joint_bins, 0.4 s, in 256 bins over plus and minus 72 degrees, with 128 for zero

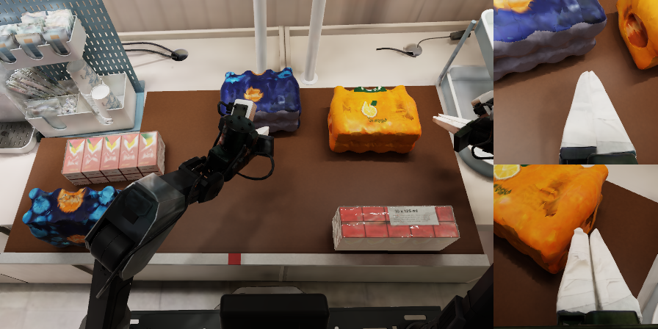R joints -28 124 -72 -7 51 -38, 483 -425 163, 76 49 -43, 53 -85 -1, 0. L joints -38 125 -80 -15 6 -20, 452 -2 189, 74 -44 -51, -38 -90 23, 0. Camera -23 3 908, 47 4 -88, -1 -100 -6

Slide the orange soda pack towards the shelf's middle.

129 128 125 136 126 125 0 123 159 96 107 120 152 0
